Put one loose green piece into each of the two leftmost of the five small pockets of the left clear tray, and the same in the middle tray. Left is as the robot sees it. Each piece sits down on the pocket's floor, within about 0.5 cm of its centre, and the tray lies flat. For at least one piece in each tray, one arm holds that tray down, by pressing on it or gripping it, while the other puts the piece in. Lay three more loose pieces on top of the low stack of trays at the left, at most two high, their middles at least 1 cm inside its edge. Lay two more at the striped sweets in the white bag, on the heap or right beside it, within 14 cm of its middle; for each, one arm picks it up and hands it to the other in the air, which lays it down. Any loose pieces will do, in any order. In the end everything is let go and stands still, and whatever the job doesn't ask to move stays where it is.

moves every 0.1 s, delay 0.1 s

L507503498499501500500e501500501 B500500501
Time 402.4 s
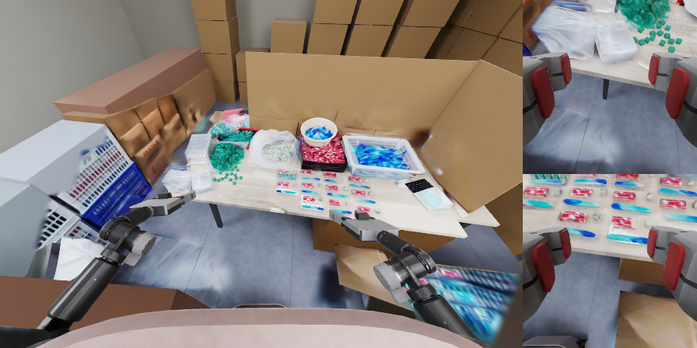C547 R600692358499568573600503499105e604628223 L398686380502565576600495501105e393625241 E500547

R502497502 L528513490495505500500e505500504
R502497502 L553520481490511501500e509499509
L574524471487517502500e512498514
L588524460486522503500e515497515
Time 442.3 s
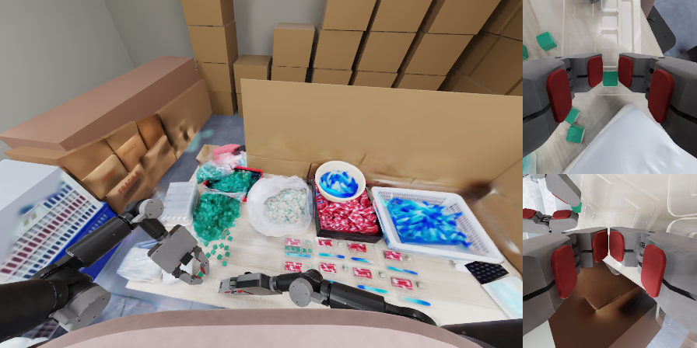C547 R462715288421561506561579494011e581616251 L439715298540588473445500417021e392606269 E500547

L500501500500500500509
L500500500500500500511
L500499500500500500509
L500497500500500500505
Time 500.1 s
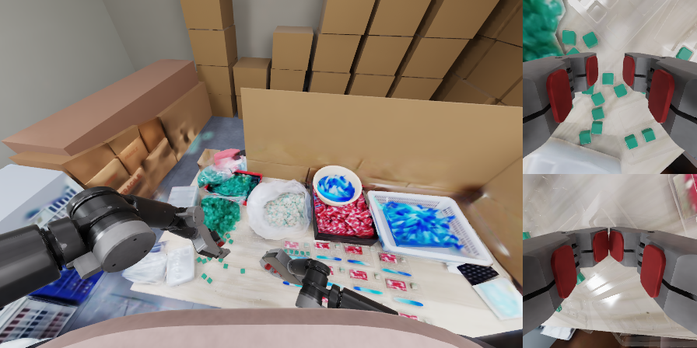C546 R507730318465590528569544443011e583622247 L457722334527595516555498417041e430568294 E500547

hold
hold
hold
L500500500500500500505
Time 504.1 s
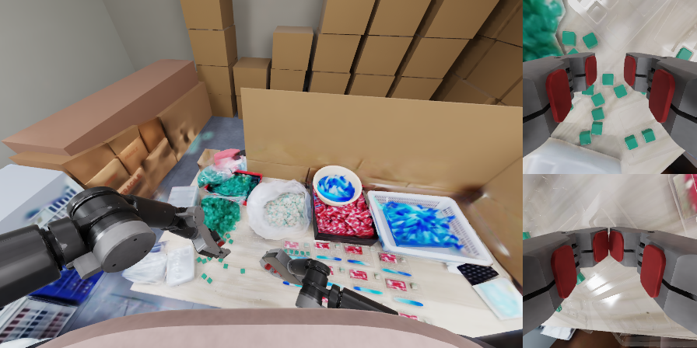C546 R507730318465590528569544443011e583622247 L457722334527595516555498417040e430568294 E500547

L500500500500500500507
hold
hold
hold
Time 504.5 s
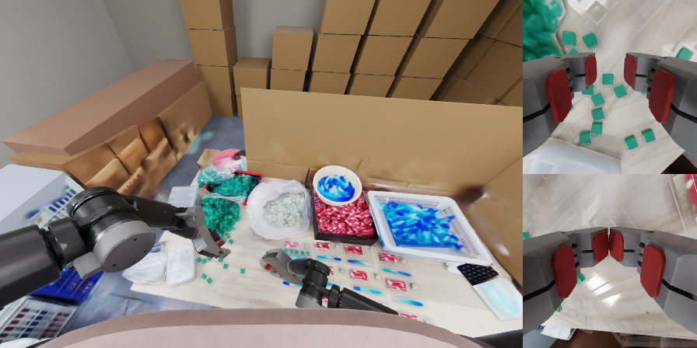C546 R507730318465590528569544443011e583622247 L457722334527595516555498417040e430568294 E500547

L500500500500500500507
hold
hold
hold
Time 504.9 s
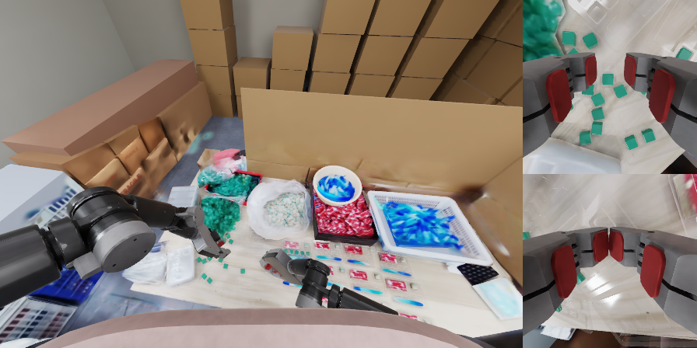C546 R507730318465590528569544443011e583622247 L457722334527595516555498417040e430568294 E500547

L500500500500500500507
hold
hold
hold
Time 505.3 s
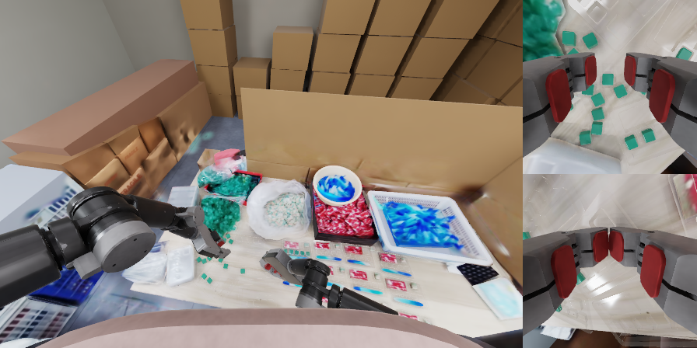C546 R507730318465590528569544443011e583622247 L457722334527595516555498417040e430568294 E500547

L500500500500500500506
hold
hold
hold
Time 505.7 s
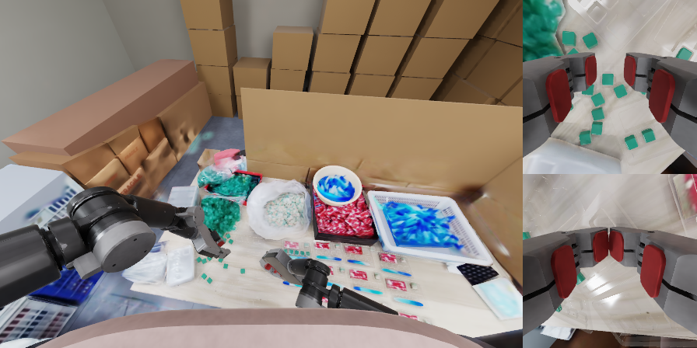C546 R507730318465590528569544443011e583622247 L457722334527595516555498417038e430568294 E500547

L500500500500500500508
hold
hold
hold
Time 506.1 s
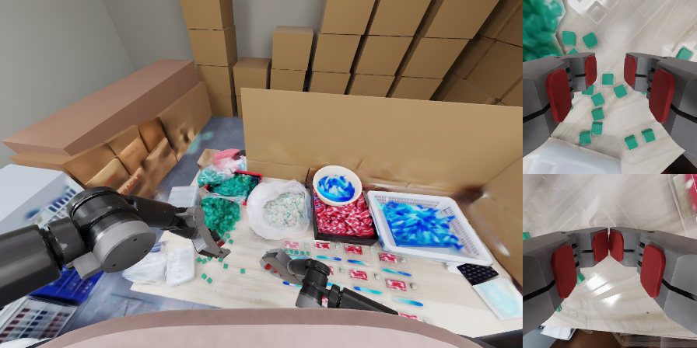C546 R507730318465590528569544443011e583622247 L457722334527595516555498417040e430568294 E500547

L500501500500500500507
hold
hold
hold
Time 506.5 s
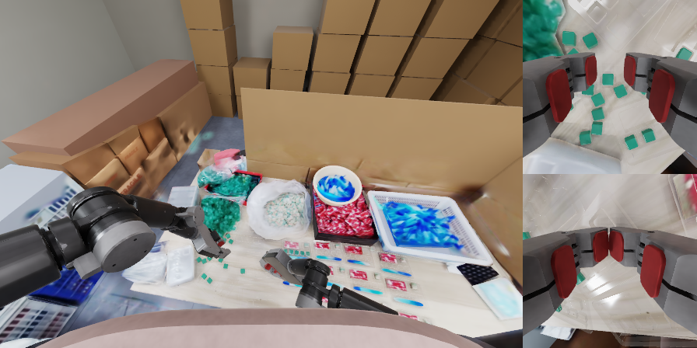C546 R507730318465590528569544443011e583622247 L457722334527595516555498417040e430568294 E500547

L500500500500500500507
hold
hold
hold
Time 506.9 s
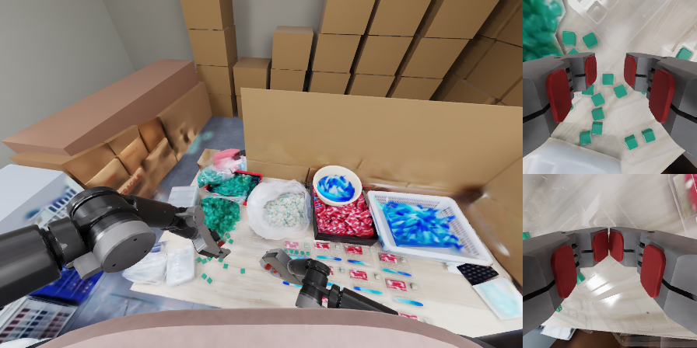C546 R507730318465590528569544443011e583622247 L457722334527595516555498417040e430568294 E500547

L500500500500500500507
hold
hold
hold
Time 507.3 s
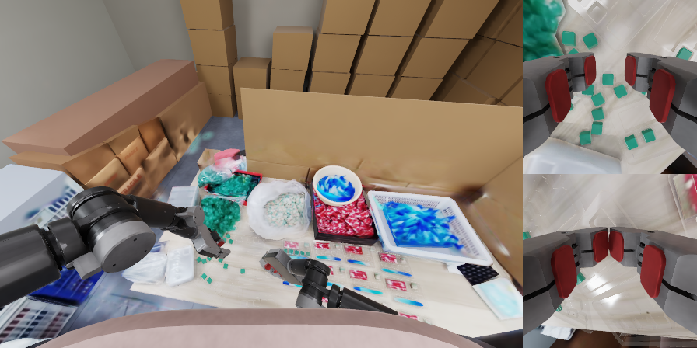C546 R507730318465590528569544443011e583622247 L457722334527595516555498417041e430568294 E500547

L500500500500500500505
hold
hold
hold
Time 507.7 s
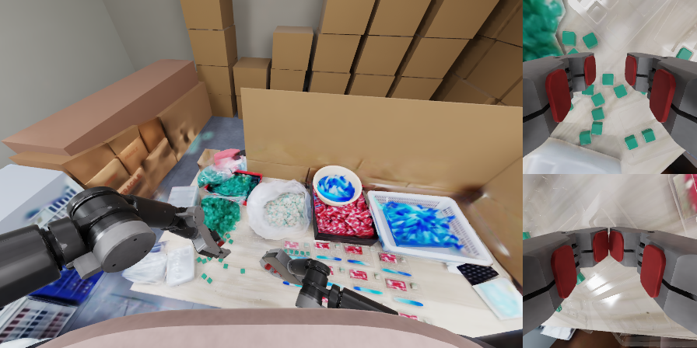C546 R507730318465590528569544443011e583622247 L457722334527595516555498417042e430568293 E500547

L500500500500500500505
L500500500500500500505
hold
hold
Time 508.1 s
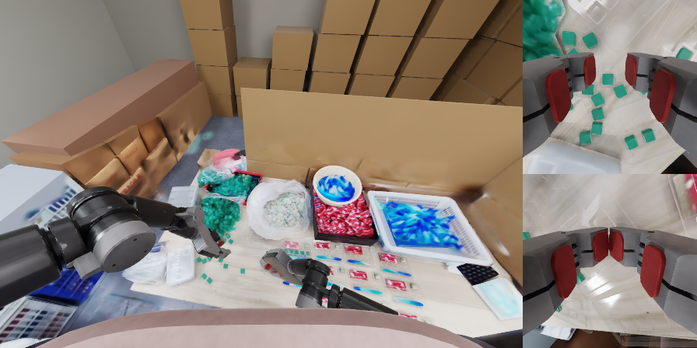C546 R507730318465590528569544443011e583622247 L457722334527595516555498417042e430568293 E500547

hold
L499501500500500500505
hold
hold
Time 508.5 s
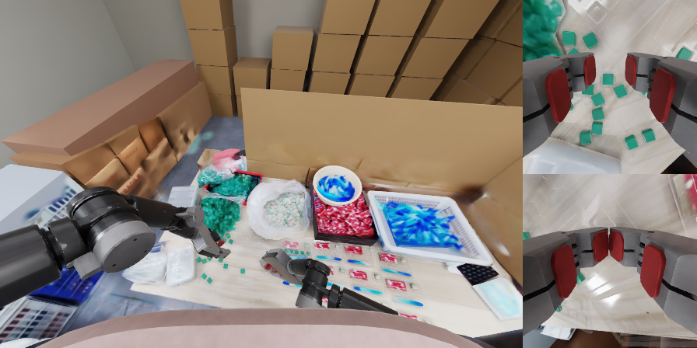C546 R507730318465590528569544443011e583622247 L457722334527595516555498417042e430568294 E500547

hold
L500500500500500500505
hold
hold
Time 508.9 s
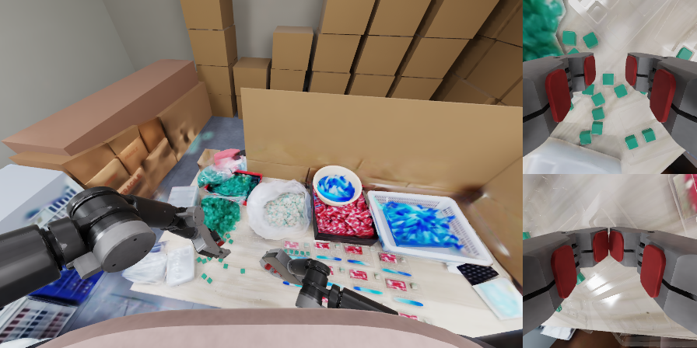C546 R507730318465590528569544443011e583622247 L457722334527595516555498417043e430568294 E500547

hold
L500500500500500500506
hold
hold
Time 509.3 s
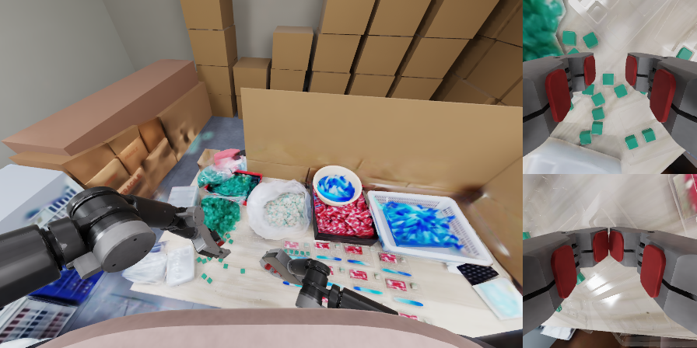C546 R507730318465590528569544443011e583622247 L457722334527595516555498417044e430568294 E500547

hold
L500500501500500500508
hold
hold
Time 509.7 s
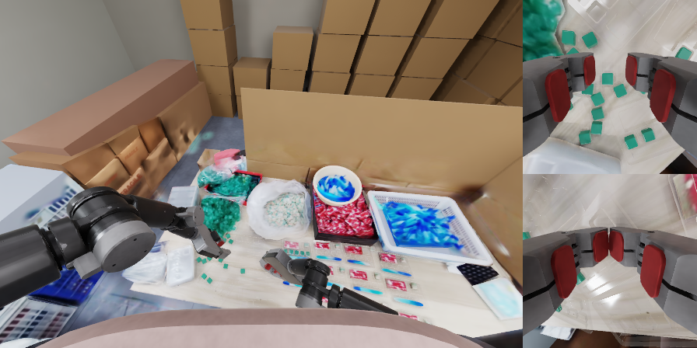C546 R507730318465590528569544443011e583622247 L457722334527595515555498417044e430568294 E500547

hold
L500500500500500500506
hold
hold
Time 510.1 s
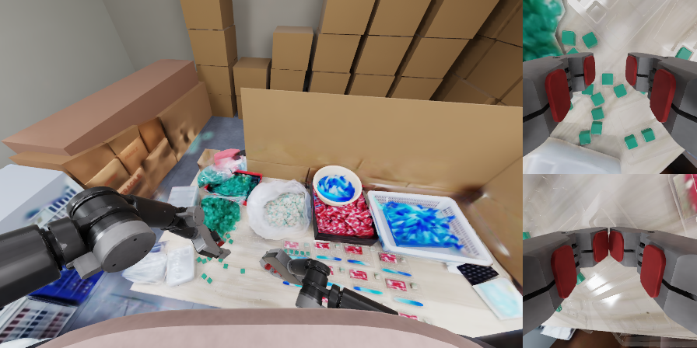C546 R507730318465590528569544443011e583622247 L457722334527595515555498417046e430568294 E500547

hold
L500500500500500500505
L500500500500500500505
hold
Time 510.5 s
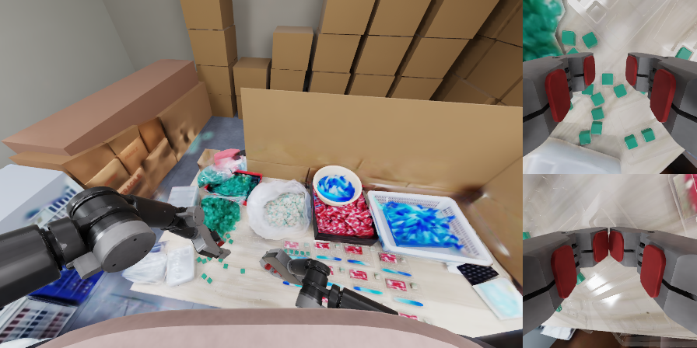C546 R507730318465590528569544443011e583622247 L457722334527595515555498417046e430568294 E500547

hold
hold
L500500500500500500505
hold
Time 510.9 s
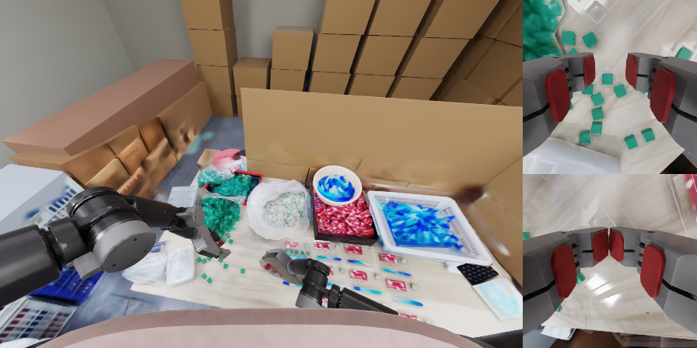C546 R507730318465590528569544443011e583622247 L457722334527595515555498417046e430568294 E500547

hold
hold
L500501500500500500507
hold
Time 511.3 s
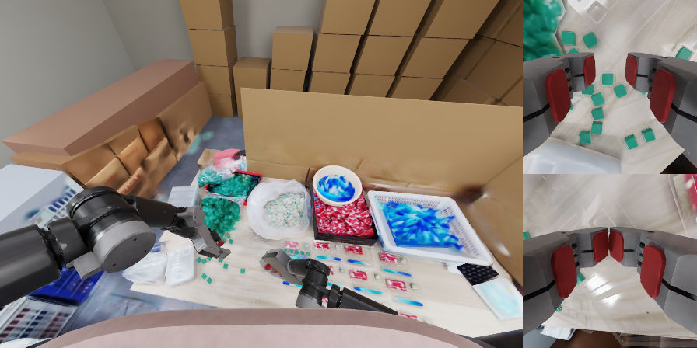C546 R507730318465590528569544443011e583622247 L457722334527595515555498417046e430568294 E500547

hold
hold
L500500500500500500506
hold
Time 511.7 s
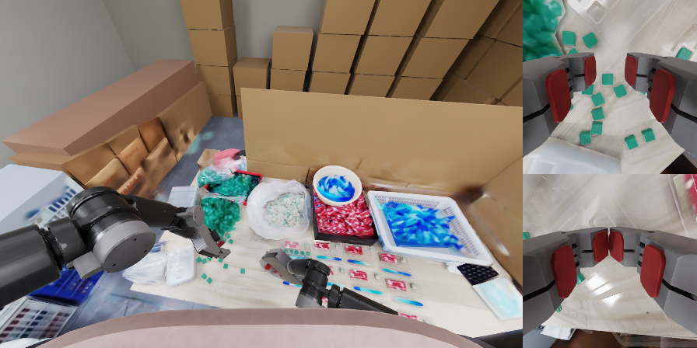C546 R507730318465590528569544443011e583622247 L457722334527595515555498417045e430568294 E500547

hold
hold
L500500500500500500505
hold
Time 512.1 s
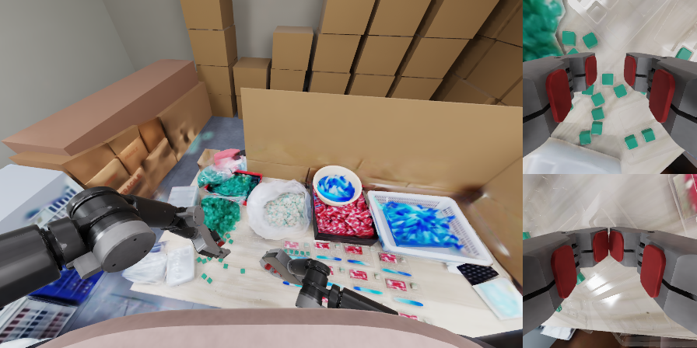C546 R507730318465590528569544443011e583622247 L457722334527595515555498417044e430568294 E500547

hold
hold
L501501501e501501500
L503501503500500499505e500502500
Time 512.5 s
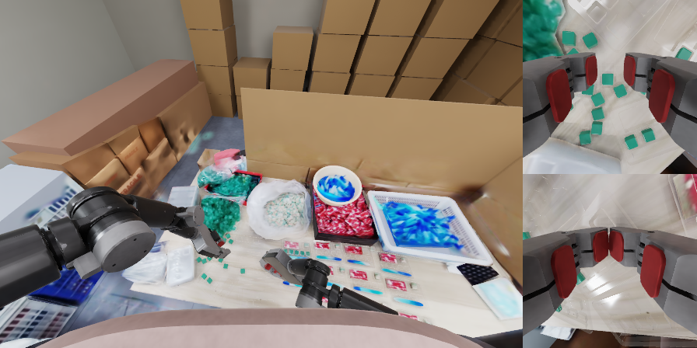C546 R507730318465590528569544443011e583622247 L457722334527595515555498416044e430568294 E500547

L505501505e498504500
L507502508500499498500e496507500
L510502510500499497500e494510500
L510502511500500497505e494512500
